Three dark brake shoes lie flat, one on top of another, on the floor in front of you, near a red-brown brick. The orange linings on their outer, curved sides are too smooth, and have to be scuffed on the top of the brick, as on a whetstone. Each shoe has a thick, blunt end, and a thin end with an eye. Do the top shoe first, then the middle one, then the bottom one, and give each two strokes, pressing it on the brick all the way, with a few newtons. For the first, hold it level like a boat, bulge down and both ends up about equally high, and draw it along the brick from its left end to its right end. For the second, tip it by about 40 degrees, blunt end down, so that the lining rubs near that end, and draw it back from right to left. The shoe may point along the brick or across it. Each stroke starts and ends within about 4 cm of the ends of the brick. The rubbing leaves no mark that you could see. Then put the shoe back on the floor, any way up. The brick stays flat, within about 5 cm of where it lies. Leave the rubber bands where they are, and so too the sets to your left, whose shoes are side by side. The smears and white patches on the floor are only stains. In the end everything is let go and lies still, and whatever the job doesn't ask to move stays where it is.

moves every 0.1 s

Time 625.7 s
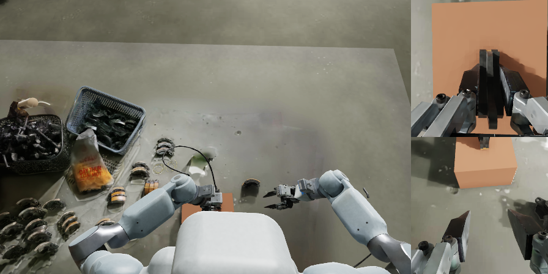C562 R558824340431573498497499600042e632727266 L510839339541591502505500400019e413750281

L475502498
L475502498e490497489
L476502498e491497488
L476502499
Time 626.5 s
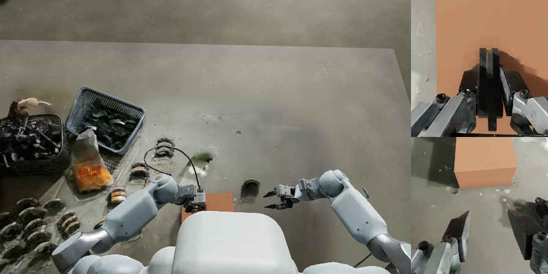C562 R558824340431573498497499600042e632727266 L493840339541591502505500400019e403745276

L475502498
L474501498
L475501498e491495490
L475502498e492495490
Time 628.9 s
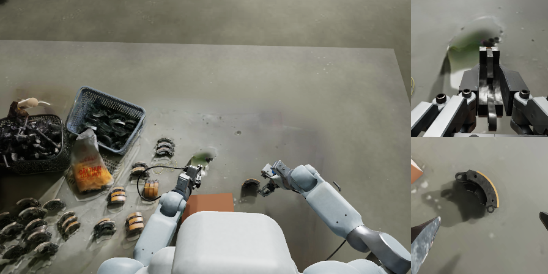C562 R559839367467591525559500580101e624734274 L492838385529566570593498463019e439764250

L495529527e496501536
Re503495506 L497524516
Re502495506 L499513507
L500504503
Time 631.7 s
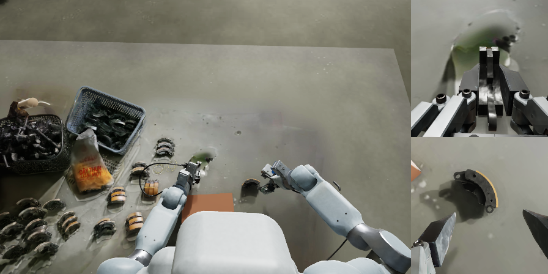C562 R559840368467591525559499581067e624734276 L491847391528566570593499464019e439764260

R496513503500500500476 L502519496e495499508
R495516504500500500488 L502519496e493498510
R496517504500500499495e491504510 L499517498
R496518504e492503511 L498512499
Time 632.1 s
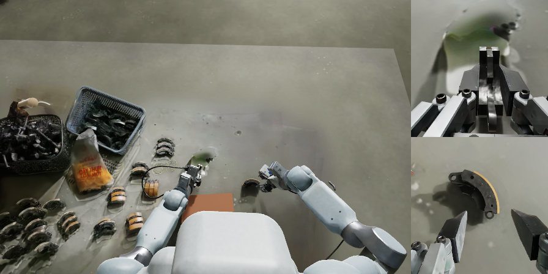C562 R558846370467591525559499580049e621736278 L492854390528566570593499464019e438763263

R496517503 L499507499
R497515502 L501503499
R498514501 Le491498506
R499510501 Le489497507
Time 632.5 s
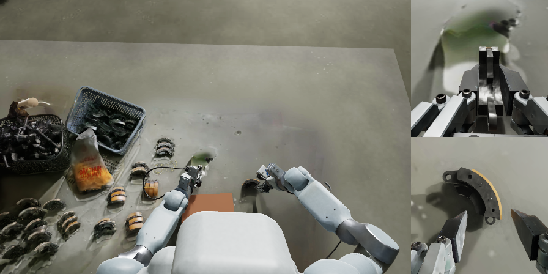C562 R556851370467591525559499580049e618738280 L492855390528566570593498464019e437763264

R499507501 L498501500
R499503501500500500460 L499501500501500501518
R498501500500500500460 L498501500500500500518
R498500500500500500462 L498502499500500500516
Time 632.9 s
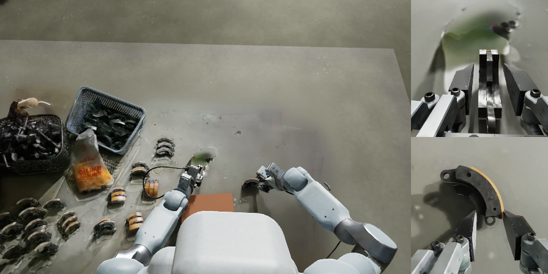C562 R557853371467591525560499580029e617738281 L493854391528565570593498464033e436763265

R498500500500500500473 L498502499500500501505
R498500500500500500473 L497503499
R498500500500500500473 L498503498
L498503498
R499495500 L497498496
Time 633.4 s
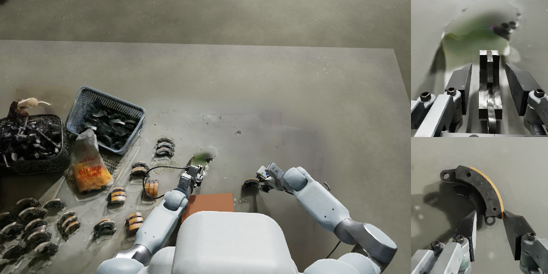C562 R556853371468591525560499580029e618738281 L492854391528565570593499464036e435763264

R499491500 L496493493
R498481500 L494481487
R497472501 L492471482e476494478
R491468501500501505490e514487498 L492459480500500500506e471492474
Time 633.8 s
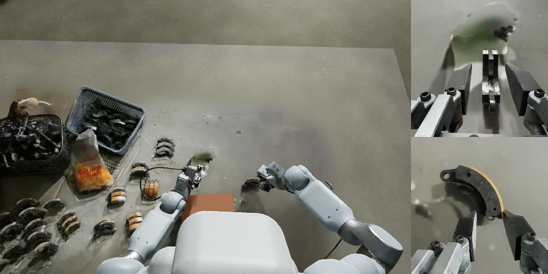C562 R556846370467591524560500580029e620736279 L489845386527566570593499464036e429761259

R486468500500502508490e513488496 L495453480501502501506
R481474496500504510490 L498453481506506503505
R475479493499505514490 L496458482509510506500
R471483490499506516490 L496471480513517512500
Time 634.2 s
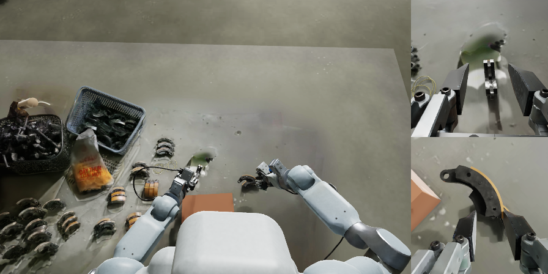C562 R548836369454585527564511576029e623734276 L487828379531561573589510455042e416756251

R473485490498507515490 L499478480518522515500
R472485490498507514490 L499486478519525517500
R472485491498507513490e502503489 L498489477519525517500
R470484490498507512490e501502490 L497488479519525517500
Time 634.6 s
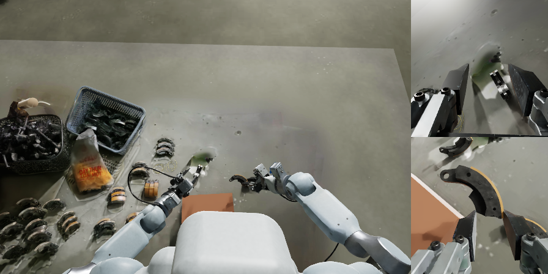C562 R537830366442576530569526568029e623736270 L486820372545546576563544436042e400746251

R470485488498506511490 L497489479519525518500
R470485488497506510490 L496489481520525518500
R470484490498507509490 L495488482520525518500
R469483490498507507490 L494489482520524518500
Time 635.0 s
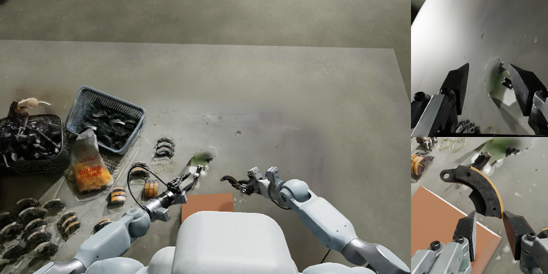C562 R526825362437570534572536560029e622739266 L485814364562537569523575438042e390736255

R469483489498506506490e497505492 L495488483520524517500e482479507
R468482490498506505490e497504495 L495488483520524517500
R469483489498506503490 L493487484520524518500
R468483487497506502490 L493486484520524518500
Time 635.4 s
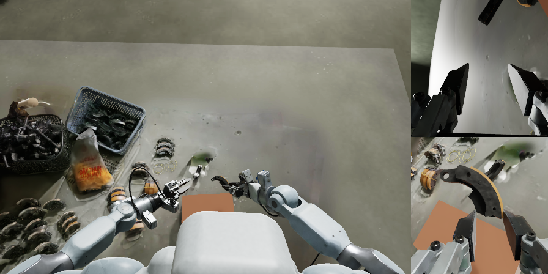C562 R515820359438569538576541551029e620742263 L483809357576535555484592464042e383727259

R467482488498506501490 L495485484520525517500
R468480490499507500490e491508500 L497485485519523515500
R468481489499507499490e490507504 L497486488517520514500
R470482489499505498490 L498490490512514510500
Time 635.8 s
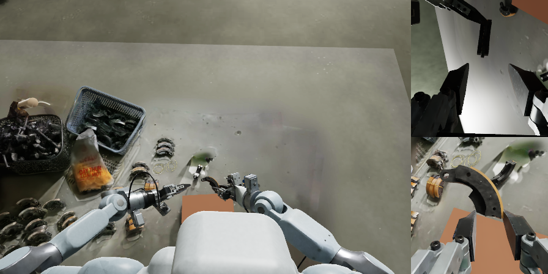C562 R505815356444572542582540541029e615746263 L481803352583539540458591497042e378719262

R470482490499504499490 L499493494508509506500
R478487493499503500490e493504509 L500498496503505503500
R485491495e500497513
R494495499
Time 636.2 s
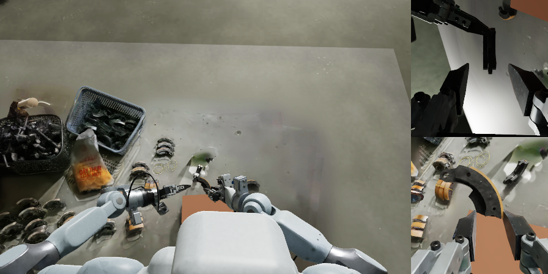C562 R498812354447573543584540537029e612748265 L481802351584540536455589505042e378717263

R497496500 L498501499
R499497500 L498501499
R499496501
R499497501
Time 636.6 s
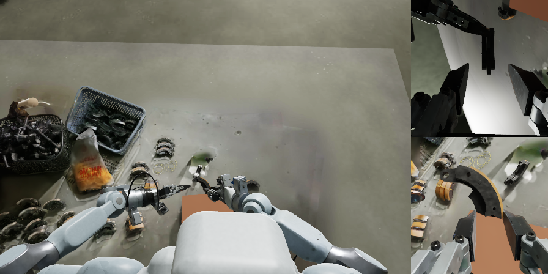C562 R497811354447573543584540537029e612748265 L481802351584541536455589504042e377717263

R499498500
R499498500
R499498500
R499498500
R499498500
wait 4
L504503502
L508505503501499500500
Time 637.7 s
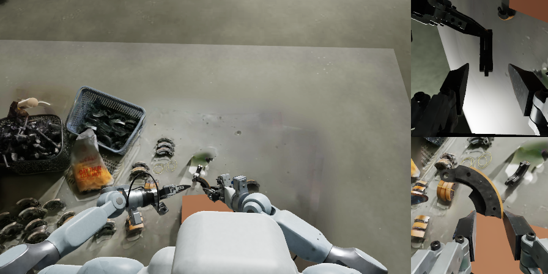C562 R497811354446572543584540537029e612747265 L481802351584541536455589504042e378718264

L517509507501497500500
L524511510501497500500
L527511510501498499500
L523511511
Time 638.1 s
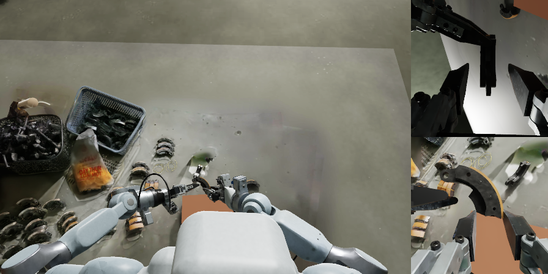C562 R497811354446572543584540537029e612747265 L490807354583540539455589504042e383726265

L519511511
L517509511
L513506509
L510505507
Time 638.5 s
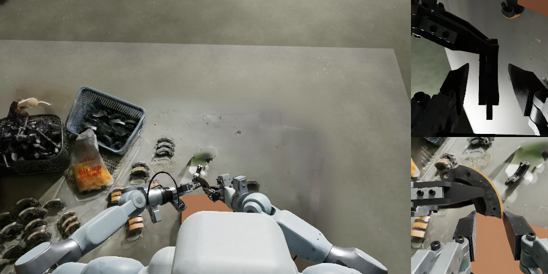C562 R497811354446572543584540537029e612747265 L496810357583539540455589504042e387731267

L505503504
L503502502
L501501501500499500460
L501501501500499500460
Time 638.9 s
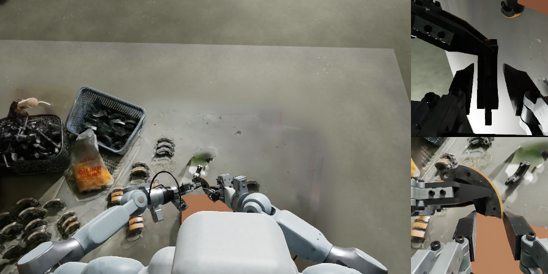C562 R497811354446572543584540537029e612747265 L497810358583539540455589504025e388732267

L501500501500500500469
L501501500500500500482
L501501500500500500482
L501500501500500500482
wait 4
R500500501500501500519
R500500500500501500519
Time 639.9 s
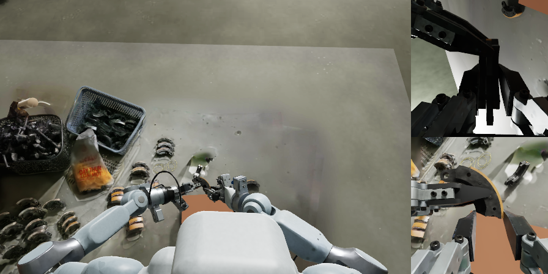C562 R497811354446572544584540537035e612747265 L497811358583540540455589504019e388733268

R500500500500500500517
R501502499500500499505
R501502499
R501502499
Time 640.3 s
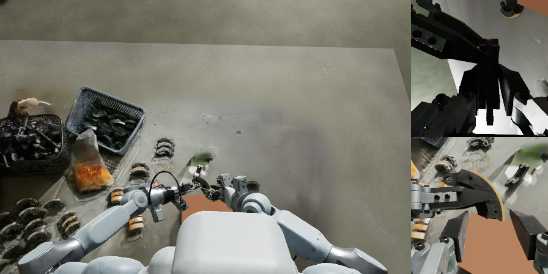C562 R497810354447572544584540537046e612747265 L497811358583540540455589503019e388733268

R500503499
R503500497
R506496495
R512492491500498499500e520483505 L500500500
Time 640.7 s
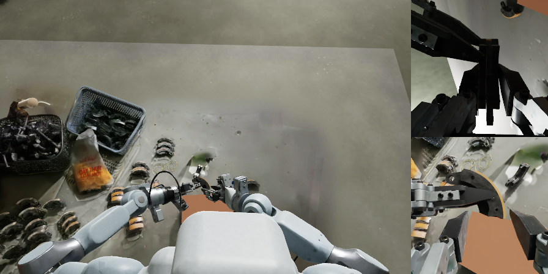C562 R498809353446572544584540537046e614746265 L497811358583540540455589504019e388733267

R516490489501495499500e527476508
R518495489505487498500 L498503498496497500490
R518501489507481497500 L496505496491495500490
R521514491509475495500 L493509492483491500490
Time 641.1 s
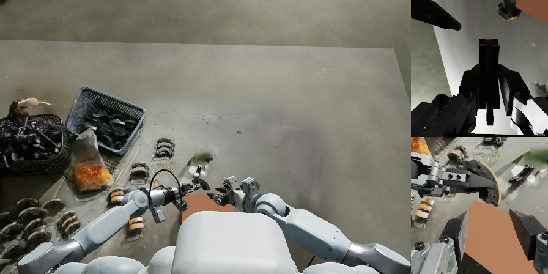C562 R503806347438569537574535558046e625735268 L497812357580544541456589492019e388732266

R522522494511470495500e519468524 L489511490477487500490
R524527497512469494500e513472527 L488513486473485500490
R526528498512469493500 L487514486470484500490
R524527498511469494500 L486514487470484500490
